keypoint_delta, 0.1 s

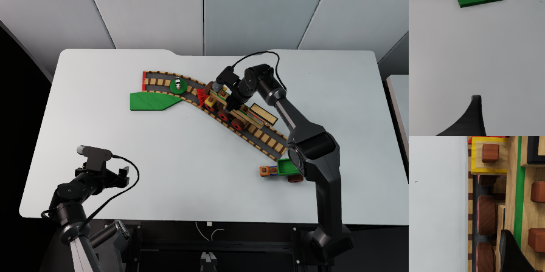R 98 851 466, -22 96 17, 62 0 78, 31. L -272 780 208, 11 82 57, 98 1 -19, 74. Camera 954, 0 93 37, 100 0 0

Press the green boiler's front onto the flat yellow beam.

R500500500507500509493500491 L500500500505500499496500501
